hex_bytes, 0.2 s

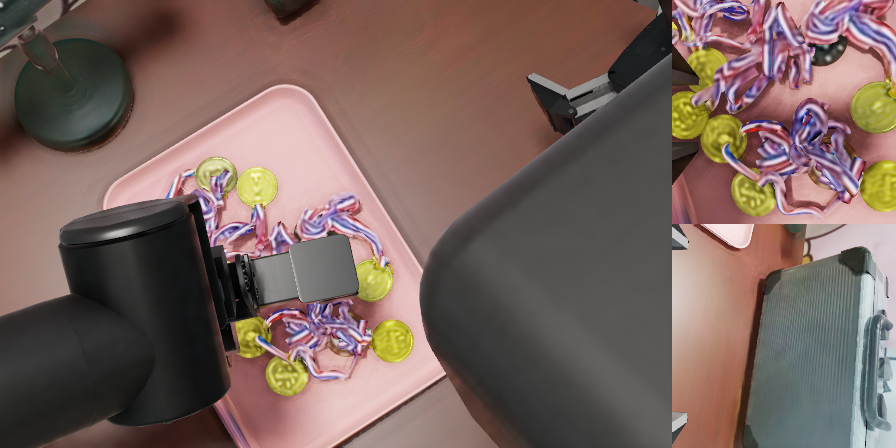R 182 798 298, -60 58 56, 69 1 73, 107. L -110 924 81, 0 100 0, 22 0 -98, 43. Camera 946, 0 98 18, 100 0 0

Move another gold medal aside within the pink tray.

8008008008008008000007FC80580280080080086F
